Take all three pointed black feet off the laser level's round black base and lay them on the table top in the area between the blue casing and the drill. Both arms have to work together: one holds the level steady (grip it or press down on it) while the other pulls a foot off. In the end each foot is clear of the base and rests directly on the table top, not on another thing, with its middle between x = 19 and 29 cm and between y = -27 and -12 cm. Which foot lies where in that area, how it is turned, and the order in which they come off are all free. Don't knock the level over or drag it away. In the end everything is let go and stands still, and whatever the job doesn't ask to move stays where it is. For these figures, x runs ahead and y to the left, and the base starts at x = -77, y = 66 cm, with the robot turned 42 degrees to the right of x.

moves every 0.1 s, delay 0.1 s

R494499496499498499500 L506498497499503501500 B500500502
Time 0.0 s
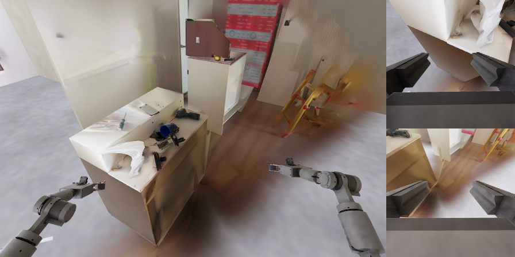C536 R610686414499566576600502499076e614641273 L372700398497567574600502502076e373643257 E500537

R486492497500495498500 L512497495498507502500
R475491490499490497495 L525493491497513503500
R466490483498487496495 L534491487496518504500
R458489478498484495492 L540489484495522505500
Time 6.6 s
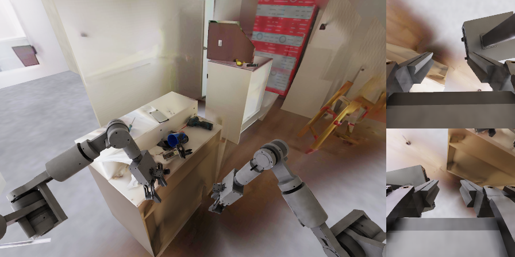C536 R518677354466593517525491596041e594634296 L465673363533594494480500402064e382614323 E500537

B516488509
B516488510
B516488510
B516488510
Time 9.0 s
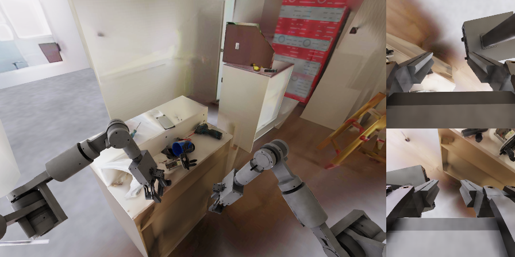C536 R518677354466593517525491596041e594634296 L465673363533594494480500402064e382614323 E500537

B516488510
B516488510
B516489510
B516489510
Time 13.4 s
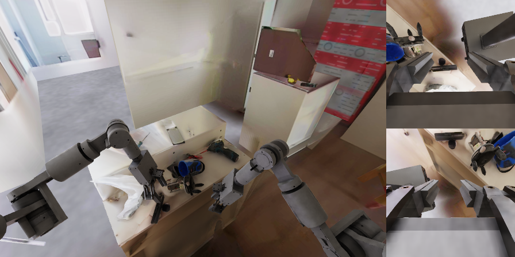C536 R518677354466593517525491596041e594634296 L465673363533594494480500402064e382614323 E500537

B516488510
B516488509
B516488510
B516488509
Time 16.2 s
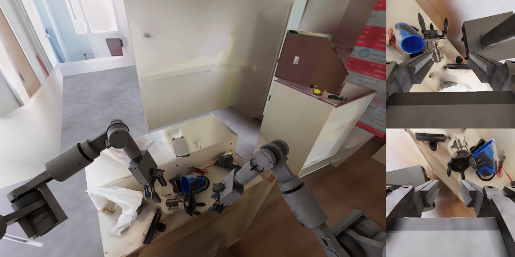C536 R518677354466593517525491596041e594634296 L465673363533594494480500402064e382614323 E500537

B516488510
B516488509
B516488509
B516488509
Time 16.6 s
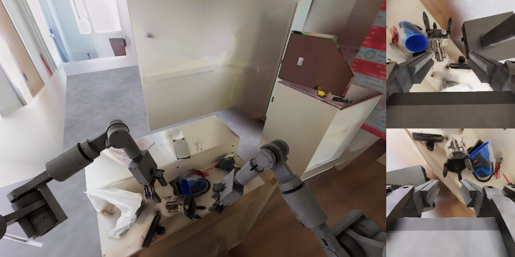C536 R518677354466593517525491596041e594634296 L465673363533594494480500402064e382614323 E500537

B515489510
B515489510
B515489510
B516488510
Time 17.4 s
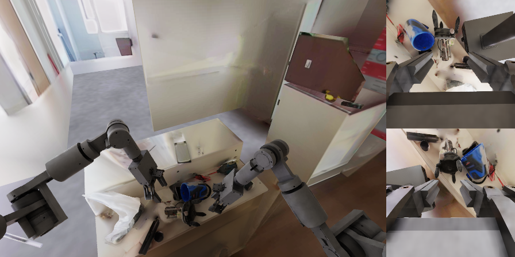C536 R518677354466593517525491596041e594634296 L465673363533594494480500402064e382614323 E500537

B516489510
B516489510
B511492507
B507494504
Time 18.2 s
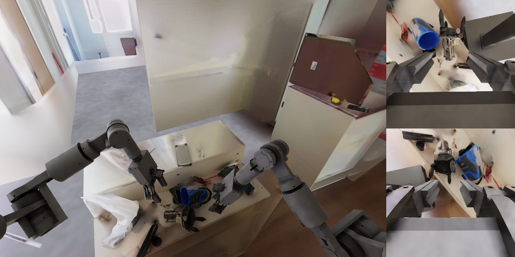C536 R518677354466593517525491596041e594634296 L465673363533594494480500402064e382614323 E500537

hold
R495502503500499498500 L501508500
R490505505501497495500 L502517501
R483508508501496492500 L503530502
R477510511501495490500 L504540503
R475509512501494490500 L504542502
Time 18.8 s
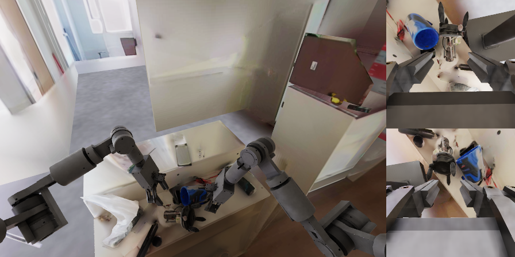C536 R512679357474595516520489597041e586630300 L467682364533594493480500402064e383616320 E500537

R475509511501494490500 L504542502500499500500
R481506509501495492500 L503531501
R486503506501497495500 L502521500
R493501503501499497500 L501510500
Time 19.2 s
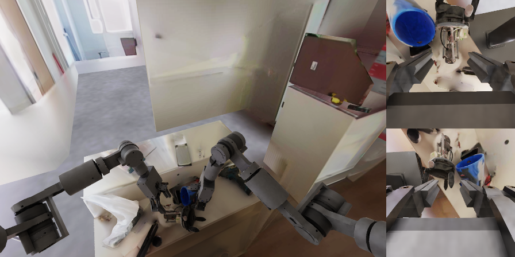C536 R503683361485598516510486598041e575623307 L468697365533594494481500402064e386620317 E500537

Re501497505
Re504499504
hold
hold
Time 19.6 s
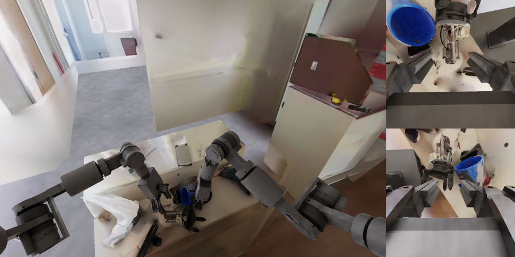C536 R502683361487598516509485598041e573621308 L468699365533594494481500402064e387620316 E500537

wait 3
L503510500
L507520499
L509524498499500499492
L509527498499500499492
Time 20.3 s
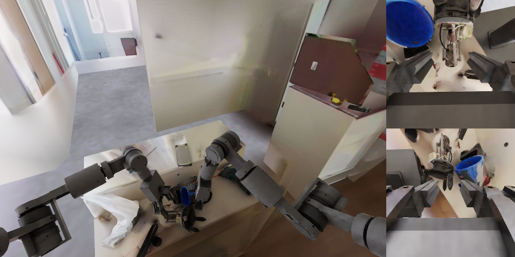C536 R502683361487598516509485598041e573621308 L470704365534594494481500402064e389621315 E500537

L508521498500500500494
L506515499
L505513499
L505512499
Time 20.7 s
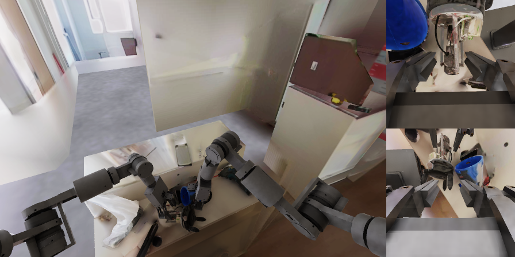C536 R502683361487598516509485598041e573621308 L473713364534594493481500402055e394622314 E500537

L503506499500500500488
L501501500500500500488
L500500500500500500492
hold
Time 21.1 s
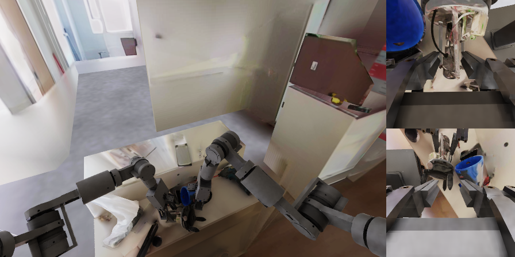C536 R502683361487598516509485598041e573621308 L474716364534594493481500402041e395622314 E500537

hold
hold
L500500500500500500460
L500500500500500500460
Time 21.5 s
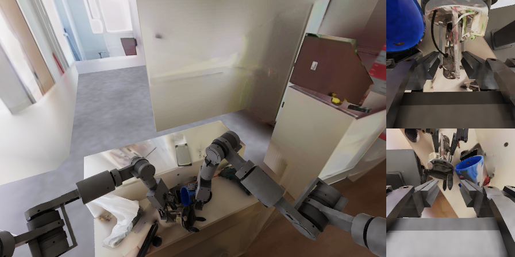C536 R502683361487598516509485598041e573621308 L474716364534594493481500402036e395622314 E500537

L499500500499500500470
L500500501500500500471
L500500500500500500471
hold
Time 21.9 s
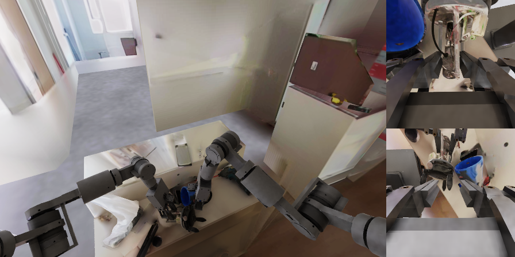C536 R502683361487598516509485598041e573621308 L474716364534594493480500402030e395622314 E500537

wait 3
R500509502
R499518503
R499521503500501501500
R499521503
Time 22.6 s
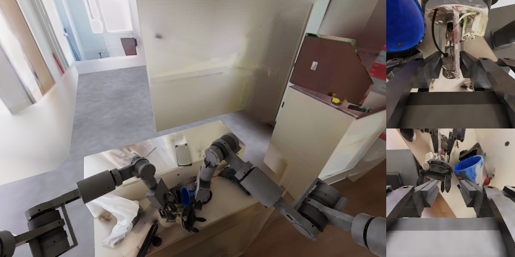C536 R501687363486598517510484598041e573621308 L474716364534594493480500402030e395622314 E500537

R499517502
R498513502
R498511502
R499511502e502498504
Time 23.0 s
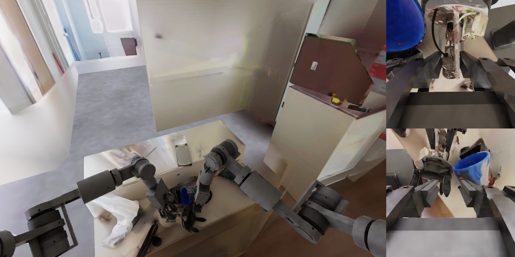C536 R501694364486597517511484598041e574622307 L474716364534594493480500402030e395622314 E500537

R499506501499500500460e502498504
R500501501500500500460
R500500500500500500472
R500500500500500500484
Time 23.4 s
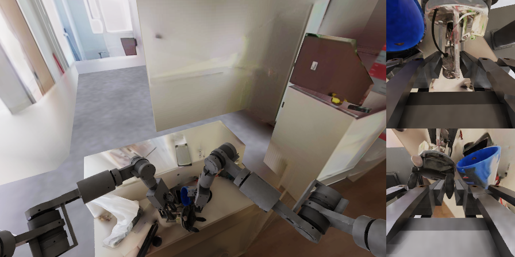C536 R501698363487598516510486598017e574622307 L474716364534594493481500402030e395622314 E500537

R500500500500500500484
R500500500500500500484
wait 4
R504498499
R507497499
R508496499
R510496498
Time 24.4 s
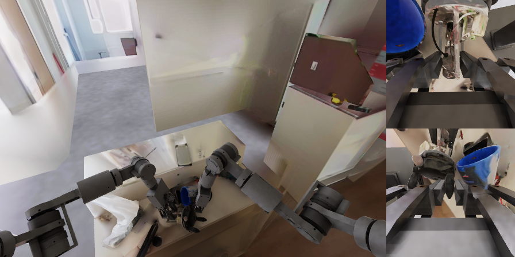C536 R503697363486598516510486598017e576623307 L475716364534594493480500402030e396622314 E500537

R512495498
R513494498
R509497498
R503500500
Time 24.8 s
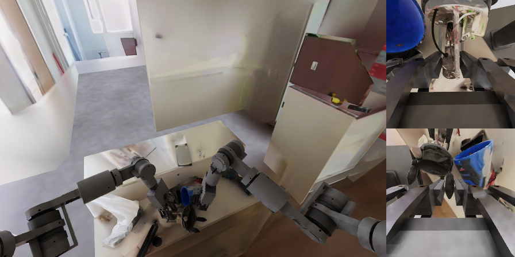C536 R507694363486598517510484598017e579625307 L475716364534594493480500402030e396622314 E500537

hold
hold
R507502505500504502490
R514504511500508504490
R526509520501514506490
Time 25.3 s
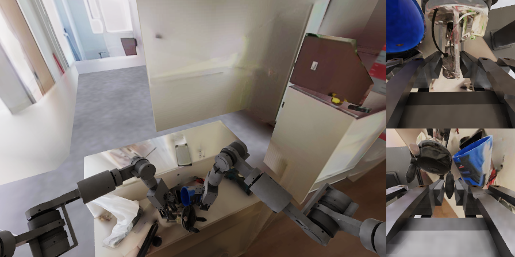C536 R509694365485597517515485598017e582626306 L475716364534594493480500402030e396622314 E500537

R534512526502519508490
R539513529502521509490
R541514531501522510490
R542514531501522511490
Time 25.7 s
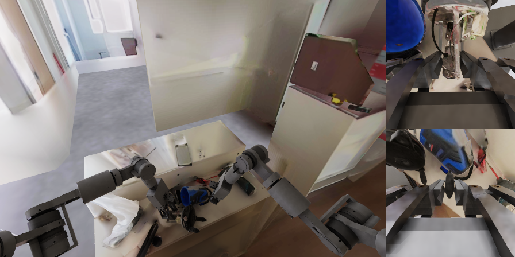C536 R523699376479594525544486589017e594631302 L475716364534594493480500402030e396622314 E500537

R543514531502523510490
R542514531502523510490
R542514531501522510490
R535516525501519509490
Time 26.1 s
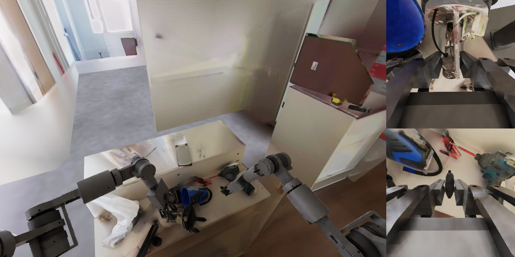C536 R541704391474589536573494568017e604635296 L475716364534594493480500402030e396622314 E500537

R527516520501517508490
R517522511500509504490
R508528505
R503522502
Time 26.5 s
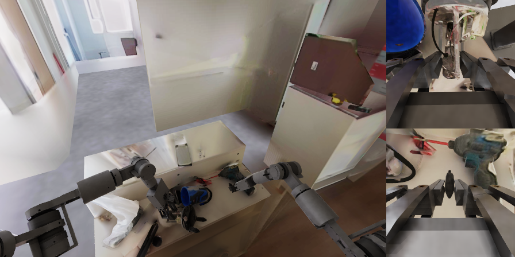C536 R551713398474587542585500552017e607636293 L475716364534594493480500402030e396622314 E500537

R500514500
R499511499
R500510500
R500505500
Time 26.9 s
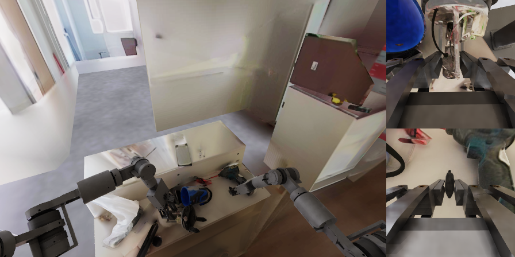C536 R552720398474587542585500552017e607636293 L475716364534594493480500402030e396622314 E500537

hold
hold
hold
R500500500500500500514
R500500500500500500514
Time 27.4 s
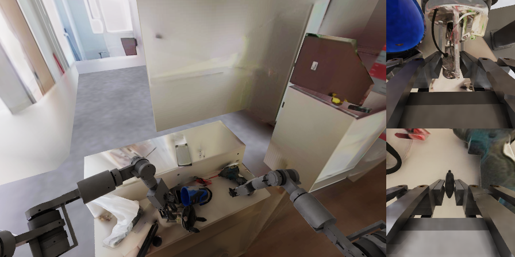C536 R552721398474587541585500552017e607636293 L475716364534594493480500402030e396622314 E500537

R500500500500500500512
hold
hold
hold
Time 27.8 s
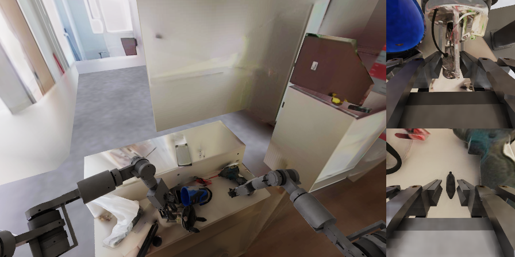C536 R552721398474587541585500552029e607636293 L475716364534594493480500402030e396622314 E500537

hold
R500491500
R500482500
R499473498
R498467497
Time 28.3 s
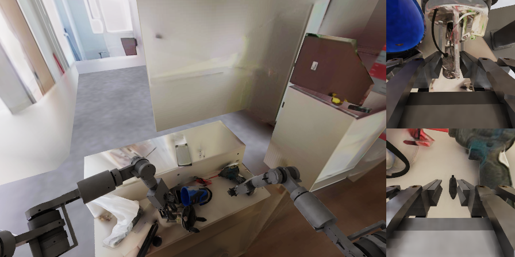C536 R551717397473587541585501553029e607636293 L475716364534594493480500402030e396622314 E500537

R485474483500495497500
R473482470499490495500
R468488465497489495500
R468491464497489495500
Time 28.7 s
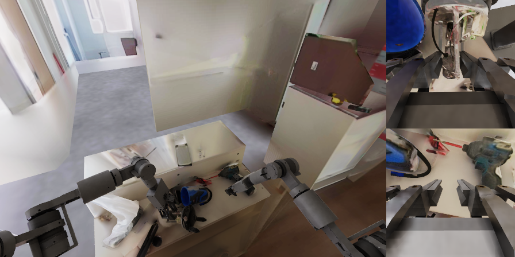C536 R544705389474589538580498560029e605637292 L475716364534594493480500402030e396622314 E500537

R466491464498488495505
R467491464499488494505
R467491463498489494506
R466492463498489495500
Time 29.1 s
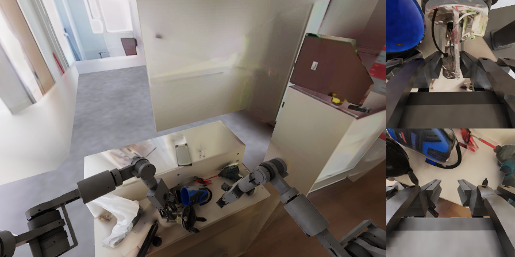C536 R530702372476592530568494573033e599637290 L475716364534594493480500402030e396622314 E500537

R466491464498489495500
R467491463498489495500
R466491464498489495500
R466492464498489495500
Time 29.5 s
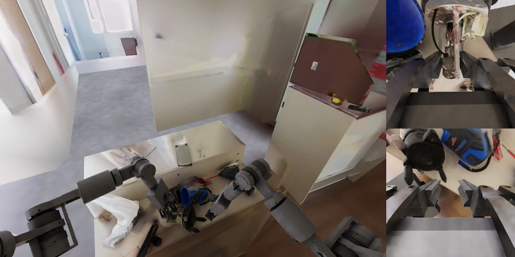C536 R516699356479595523554492584034e589636290 L475716364534594493480500402030e396622314 E500537

R469492467498489495505
R472492469498490495505
R480494479499493497505
R487496487500496498500e494495507
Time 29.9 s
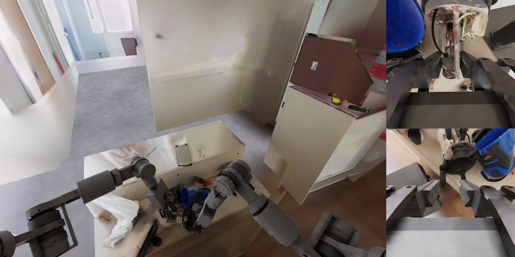C536 R503695343482597518540491591038e579634290 L475716364534594493480499402030e396622314 E500537

R495499494e500497508
hold
hold
hold
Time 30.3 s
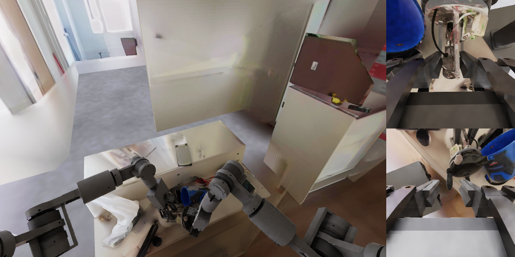C536 R500694340483597517537490592039e578633292 L475716364534594493480499402030e396622314 E500537

hold
R499507501
R498515502499500501500
R498517502
R498516503
R498513502e504498508
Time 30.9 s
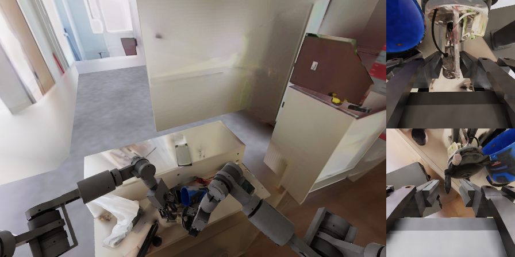C536 R499699342482597517538490592039e578633292 L475716364534594493480499402030e396622314 E500537

R498511501e504497509
R499511502
R498510502
R499505501500500500461
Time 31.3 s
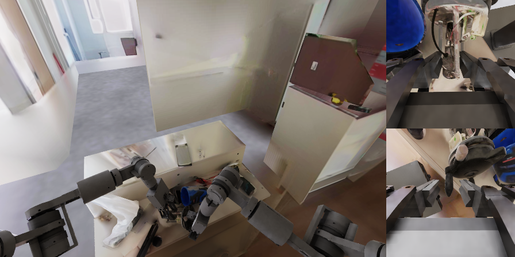C536 R499705342483597516538491592039e580633293 L475716364534594493480499402030e396622314 E500537

R500501500500500500462
R500500500500500500474
R500500500500500500484
R500500500500500500484
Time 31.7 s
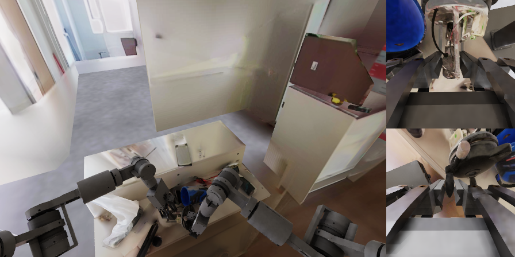C536 R499706342483597516538491592017e580633293 L475716364534594493481499402030e396622314 E500537

R500500500500500500484
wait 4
R503499499
R507498497
R509498496
R509498496
R512498495e513502503
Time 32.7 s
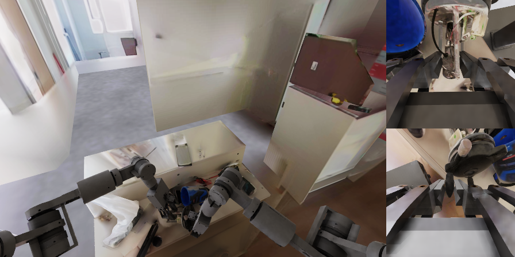C536 R500705342482597517537491592017e581634292 L475716364535594493481500402030e396622314 E500537

R513497494e515502504
R508499497
R503500499
hold
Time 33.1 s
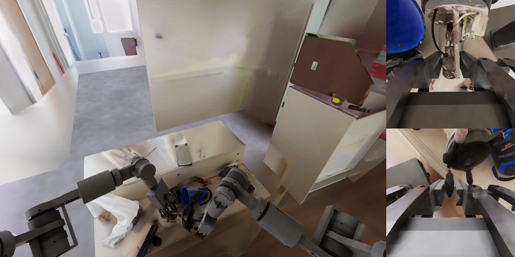C536 R505704341483597517537490592017e586635293 L475716364534594493480500402030e396622314 E500537

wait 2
R505501508500503501490
R511501516500506502490
R521502528501510503490
R527503538502513505490
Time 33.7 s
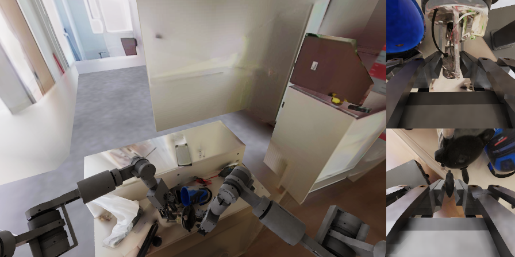C536 R509704345482597518544491590017e589635294 L475716364534594493480500402030e396622314 E500537

R531504542502514506490
R532504544502515506490
R533504544502515505490
R533504544502515505490
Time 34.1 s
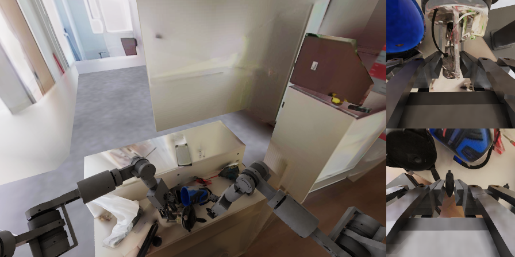C536 R519705361478594525560493579017e598636295 L475716364534594493480500402030e396622314 E500537

R532503544502515506490
R532503544502515506490
R530506540502515506490
R527509537502515506490
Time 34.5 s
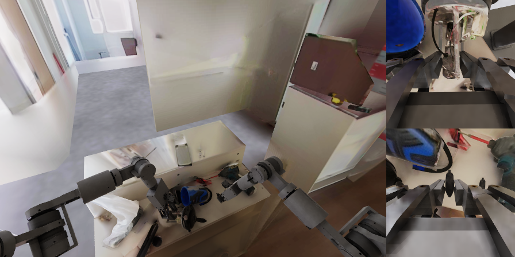C536 R533707381477591533577497563017e604635296 L475716363534594493480500402030e396622314 E500537

R517519523501508503490
R508526510
R503521503
R500515500
